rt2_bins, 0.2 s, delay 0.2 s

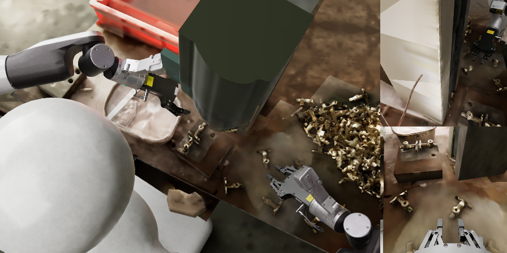R 347 -284 37, 19 82 -54, 98 -21 1, 25. L 379 14 111, 30 -78 -55, -93 -37 1, 68. Camera 84 -183 1167, 21 14 -97, 54 -84 0

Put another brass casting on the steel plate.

0 129 126 128 127 129 128 166 108 141 134 129 127 126 3
